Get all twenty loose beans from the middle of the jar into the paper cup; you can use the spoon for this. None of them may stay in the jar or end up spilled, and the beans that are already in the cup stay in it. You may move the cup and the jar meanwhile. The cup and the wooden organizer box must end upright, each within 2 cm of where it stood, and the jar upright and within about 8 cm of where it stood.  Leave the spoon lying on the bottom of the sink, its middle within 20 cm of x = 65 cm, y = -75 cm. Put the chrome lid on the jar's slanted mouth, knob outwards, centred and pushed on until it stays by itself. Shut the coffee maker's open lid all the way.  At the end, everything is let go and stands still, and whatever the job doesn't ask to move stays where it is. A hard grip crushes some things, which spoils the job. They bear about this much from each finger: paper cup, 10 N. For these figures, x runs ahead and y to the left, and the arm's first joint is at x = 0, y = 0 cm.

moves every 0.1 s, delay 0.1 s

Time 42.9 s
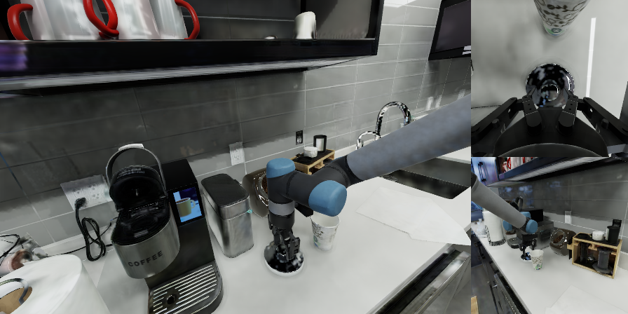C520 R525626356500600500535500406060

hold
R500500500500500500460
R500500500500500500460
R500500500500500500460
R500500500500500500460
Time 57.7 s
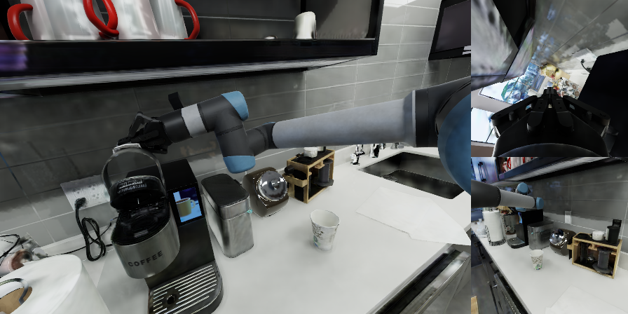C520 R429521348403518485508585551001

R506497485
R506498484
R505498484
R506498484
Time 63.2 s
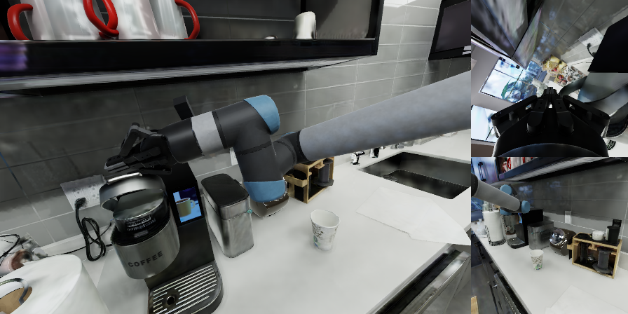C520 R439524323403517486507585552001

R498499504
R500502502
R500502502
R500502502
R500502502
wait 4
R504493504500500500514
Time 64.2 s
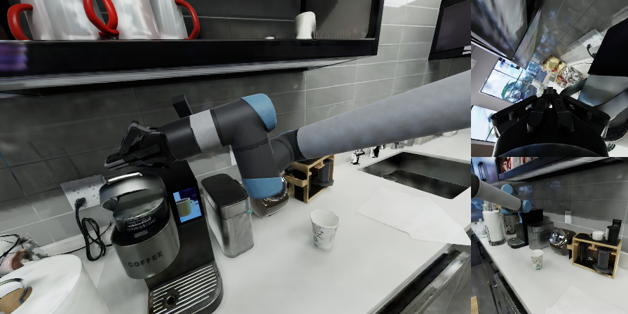C520 R439524324403517486508585552002

R509485507500500500506
R519478501500500500531
R526476493500500500520
R531475487500500500540
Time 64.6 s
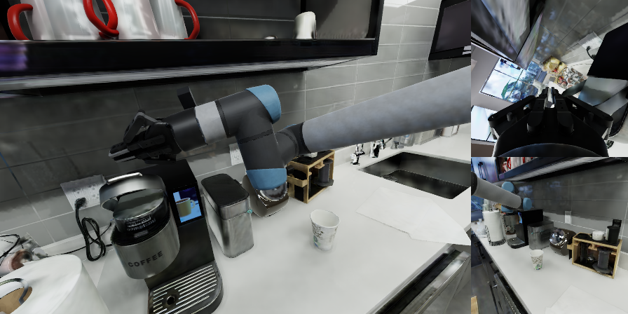C520 R446518324403518486508585552028

R532475487500500500537
R532475486501500501540
R532475486501500501539
R520483491500500500526
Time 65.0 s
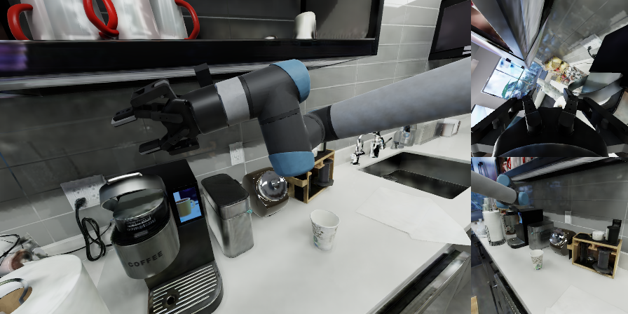C520 R457510320403517486507585552078

R510491495500500500514
R501498499
R501498499
R501498499
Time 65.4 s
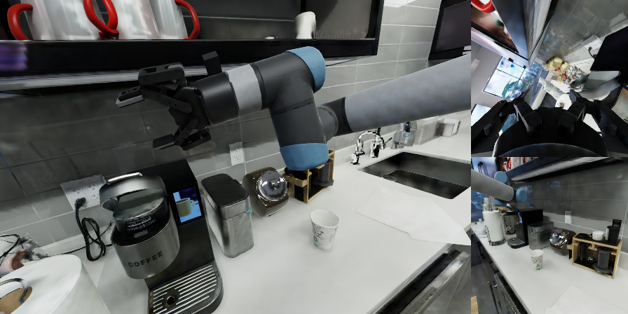C520 R458509319403517486508585552085

R501498499
hold
hold
hold
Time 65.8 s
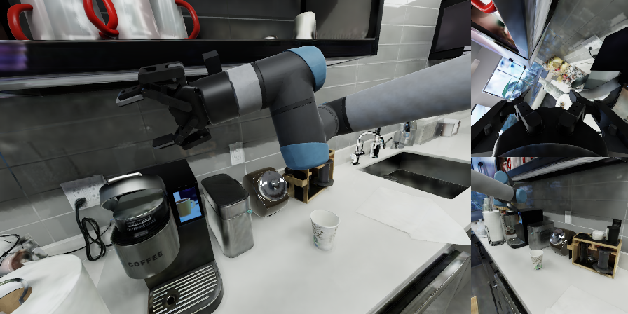C520 R458508319403517486507585552085

hold
hold
hold
hold
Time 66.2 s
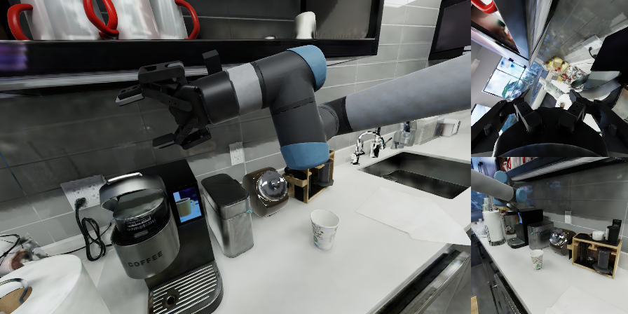C520 R458508319403517486507585552085

hold
hold
hold
hold
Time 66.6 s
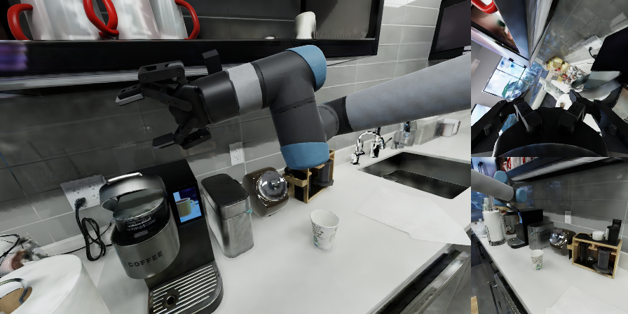C520 R458508319403517486507585552085

done
